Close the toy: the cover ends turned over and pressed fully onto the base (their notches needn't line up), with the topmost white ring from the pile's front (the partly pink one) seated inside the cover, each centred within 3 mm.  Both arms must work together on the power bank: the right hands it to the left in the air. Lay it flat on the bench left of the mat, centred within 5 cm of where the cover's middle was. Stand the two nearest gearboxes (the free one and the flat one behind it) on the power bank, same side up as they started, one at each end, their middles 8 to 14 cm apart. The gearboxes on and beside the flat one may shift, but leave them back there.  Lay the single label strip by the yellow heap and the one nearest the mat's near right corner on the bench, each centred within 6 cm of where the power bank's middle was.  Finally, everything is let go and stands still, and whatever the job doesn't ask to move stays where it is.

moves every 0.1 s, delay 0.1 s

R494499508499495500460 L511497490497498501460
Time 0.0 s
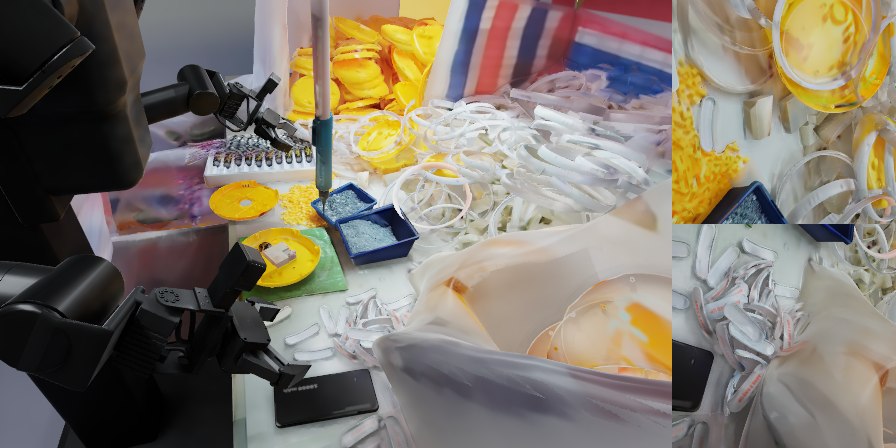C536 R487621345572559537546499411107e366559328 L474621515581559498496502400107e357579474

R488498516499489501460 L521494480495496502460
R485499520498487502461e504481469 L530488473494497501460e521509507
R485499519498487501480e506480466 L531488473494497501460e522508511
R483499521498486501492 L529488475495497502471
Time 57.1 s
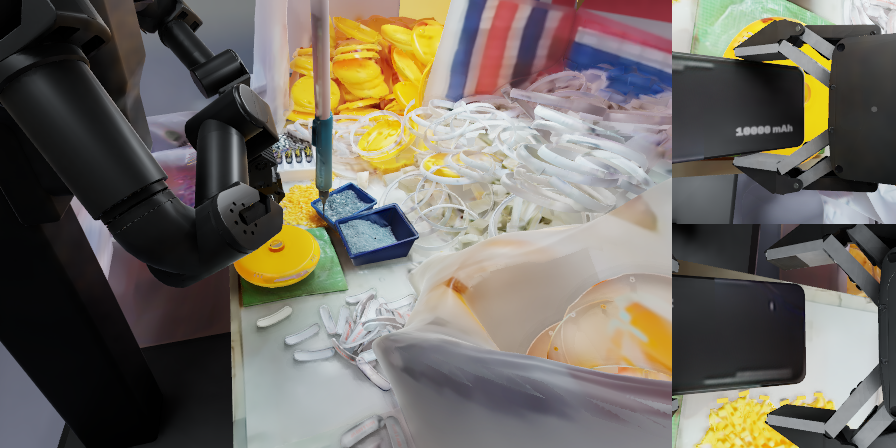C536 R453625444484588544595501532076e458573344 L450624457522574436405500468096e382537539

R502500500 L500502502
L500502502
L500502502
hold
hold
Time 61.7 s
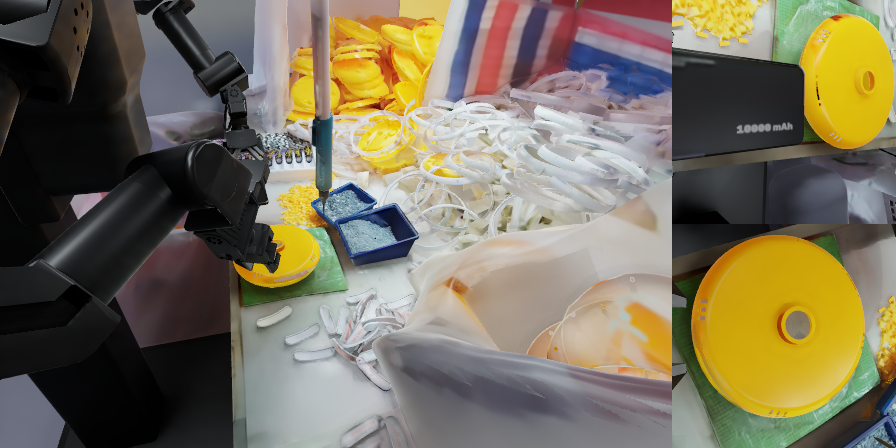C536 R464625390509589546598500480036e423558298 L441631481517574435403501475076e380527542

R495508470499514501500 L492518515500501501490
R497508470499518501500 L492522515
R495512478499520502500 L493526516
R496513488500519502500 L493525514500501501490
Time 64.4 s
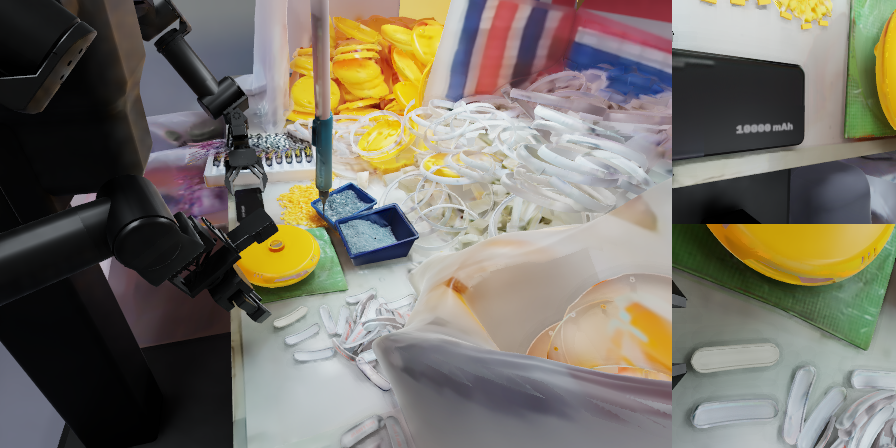C536 R464640378537590524554500416036e381567322 L437650492515574434403500477082e380541537

hold
hold
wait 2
L500485502
L500470503
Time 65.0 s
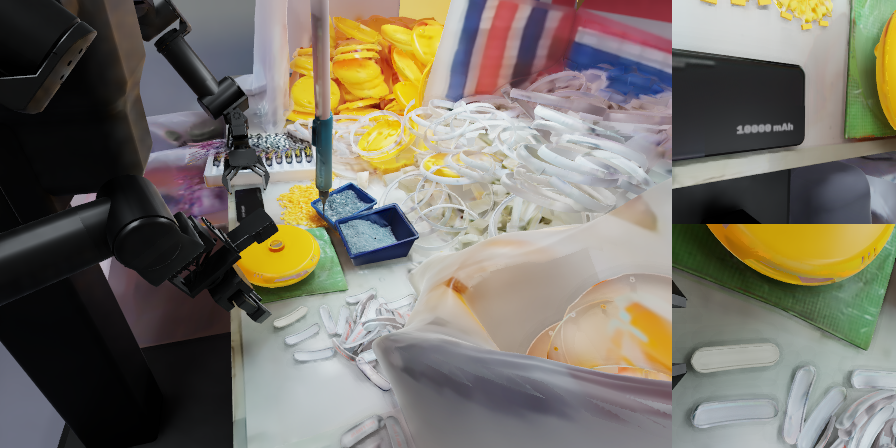C536 R464640378537590524554500416036e381567322 L437649492515574434403500477091e380540537

L500476505
L507482505501492501479
L514483505502485502479
L517483506502484503484
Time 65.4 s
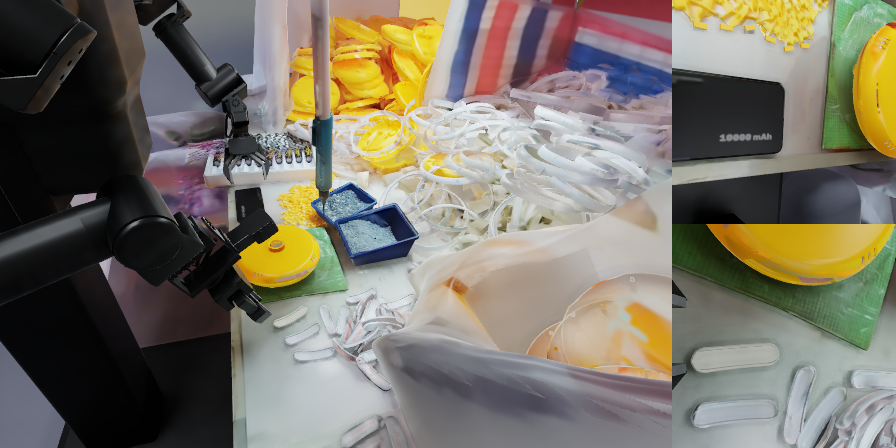C536 R464640378537590524554500416036e381567322 L439640493520574436405499469080e379532540

L518487505501483503500
L519489505501482502500
L519489505502482502500
L520489505502483502500
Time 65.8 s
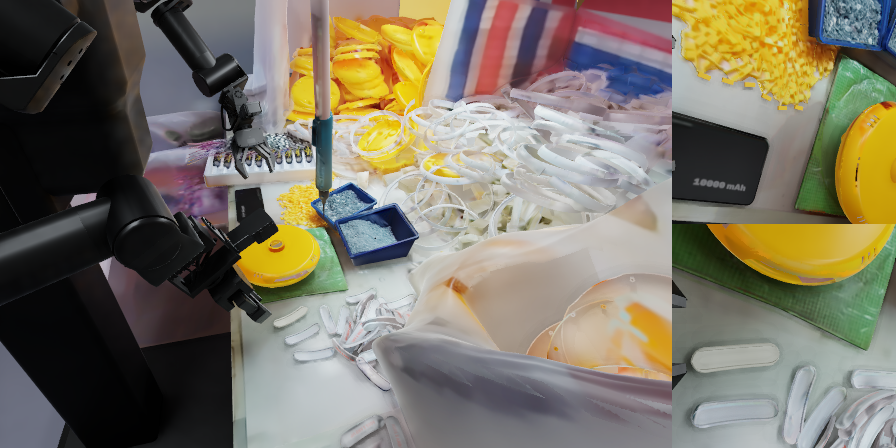C536 R464640378537590524554500416036e381567322 L447635496533577445416497445070e379525542

L520488504501483502500
L522488504501482502500
Re504500496 L522488504502482502500
Re504500495 L523489504502483502500
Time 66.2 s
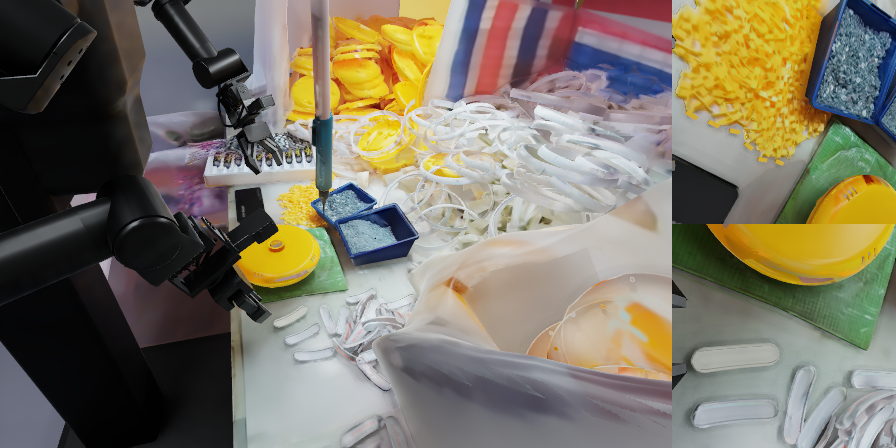C536 R463640378537590524554500416036e381567322 L455632498543579457434495425070e380522543

L524489504501483501500
L528491504501482501500
L529493502501482502500
L533494500501483501500
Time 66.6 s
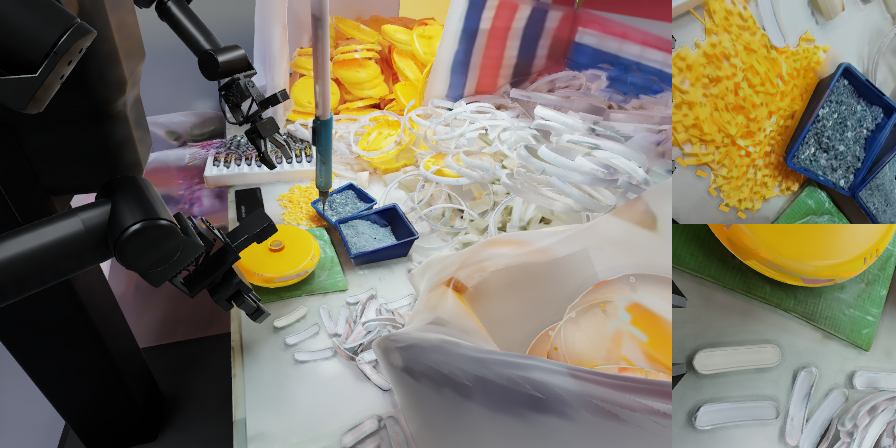C536 R463640378537590524555500416036e381567321 L464629500549582472456495410070e381524542

L536495500501483500500
L537497500501482501500
L538499502501482501500
R515499499500497500500 L540498501501482500500
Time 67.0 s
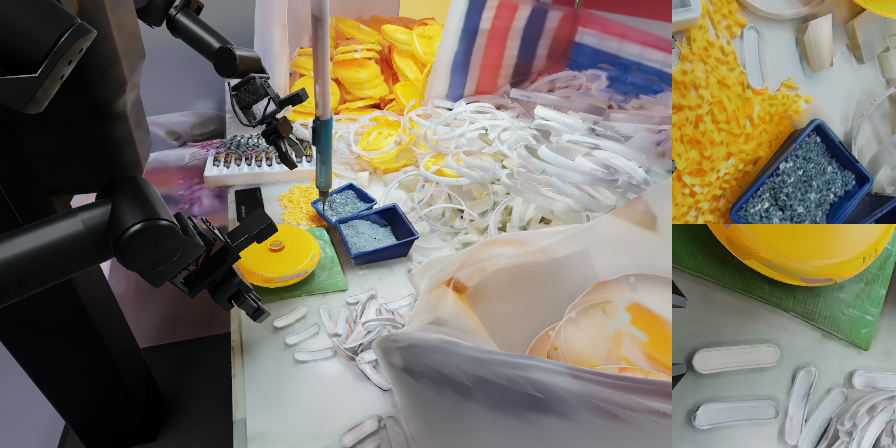C536 R463640378537590524554500416036e382567321 L476629501552585487480497402070e385535540

R530498497500493500500 L539499501501482501500e517544482
R527497497499495499500 L525498499499489500500e510530487
R517505500 L526500500499489500500
R509515505 L529505505501484502500
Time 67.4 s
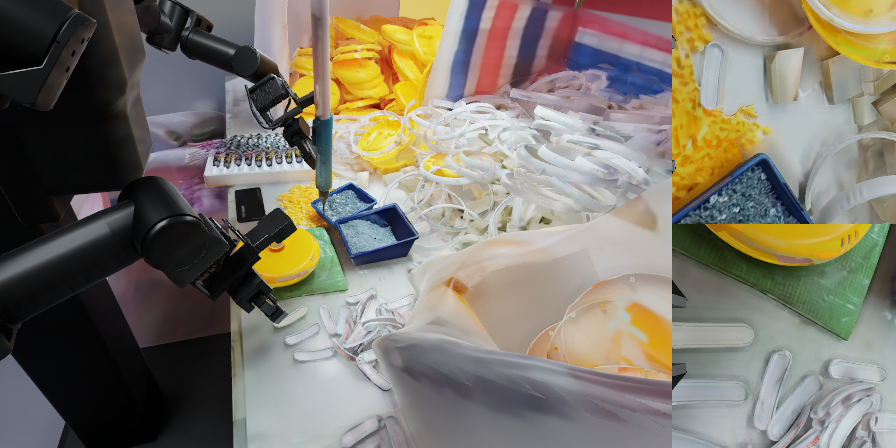C536 R471640377535590526559500419036e390570319 L489628502552585499501499400070e391548535

R506511504 L526501499499489500500
R504508504e507502498 L527503502499494499500
R504509504e507502498 L530510510500493501500
R503511503 L533511509500493501500
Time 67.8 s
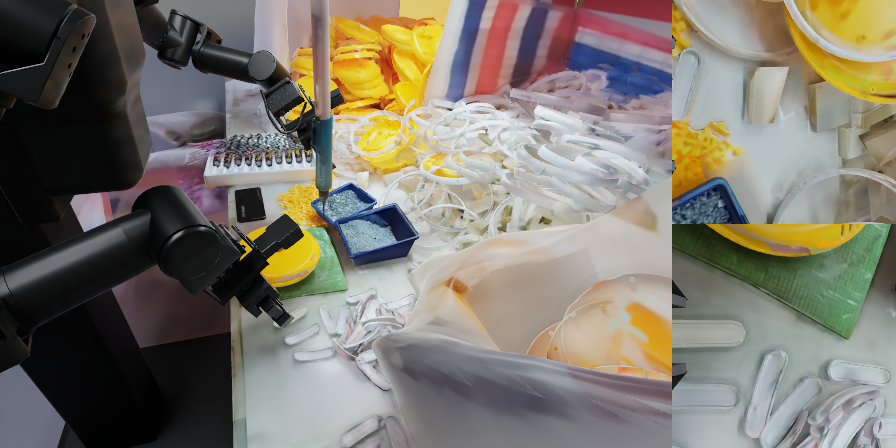C536 R474644378535590526559500419036e393572319 L498631504550586507515499401070e398556529

R502507502 L523506505500495500500
R501505502 L518506505
R502504502 L517508506
R501504502 L516508506500499500500
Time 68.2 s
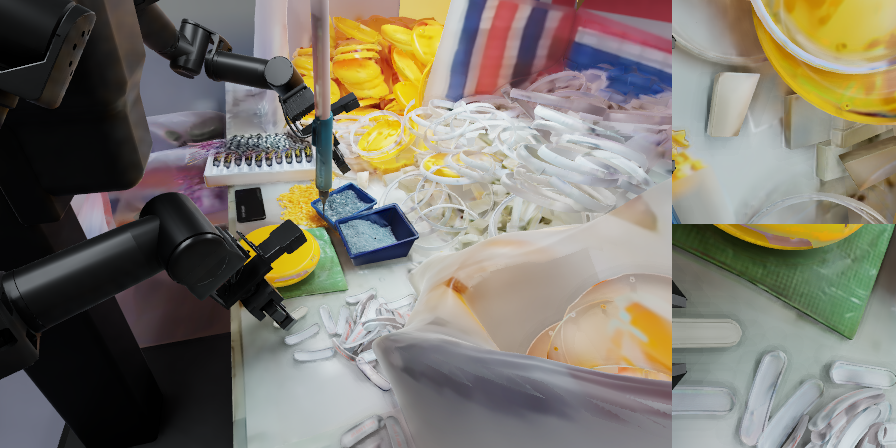C536 R475647379535590526559500420036e395573319 L507634506549586510521500402070e405560525

R501502501 L513505504
R500502501 L510505503500499500500
R500502502 L508504503
R500502502 L507503503
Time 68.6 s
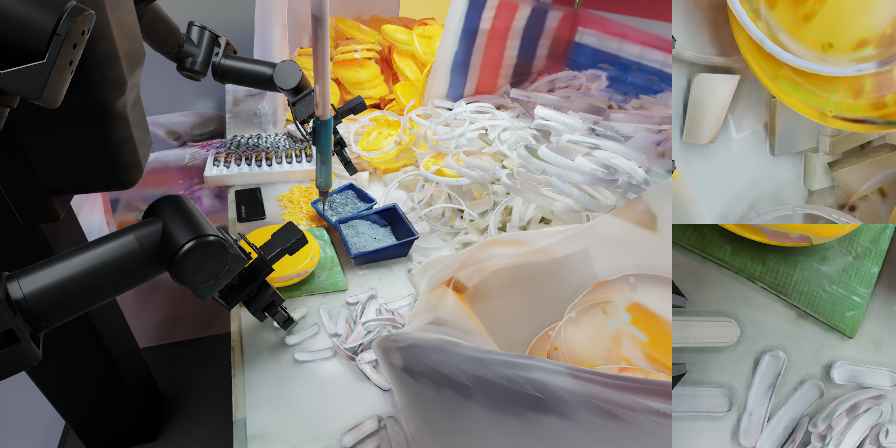C536 R475648379535590526559500420036e396573320 L512637508549586511522500402070e410561522

R501501502 L506503502500499500500
R501501501 L506503502e505505494
R500501501 L505503502
R499502501 L505503502
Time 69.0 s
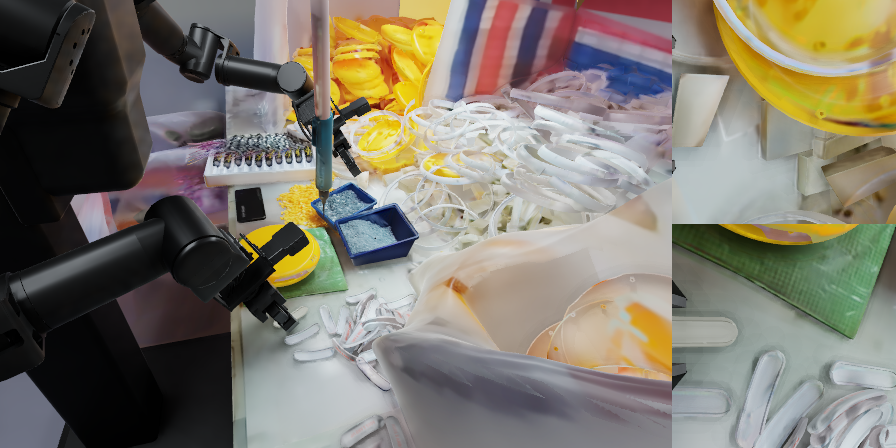C536 R476649379535590526559500420036e396573320 L515638509549586511522500402070e412562521

L502503501
hold
hold
hold
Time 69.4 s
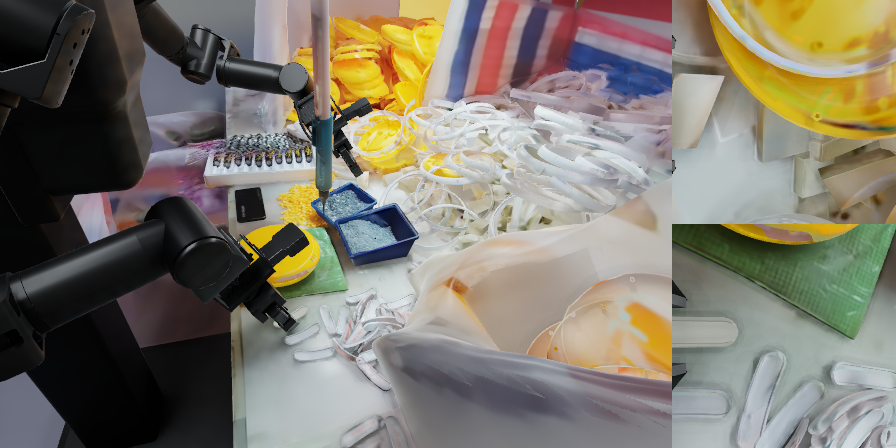C536 R475649379535590526559500420036e396573320 L515638509549586511523500403070e413563520

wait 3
R500500501500500500473 L506510501
R499500502500500500473 L512519501
R499500502500500500481 L513521499
R499500500500500500491 L512518499
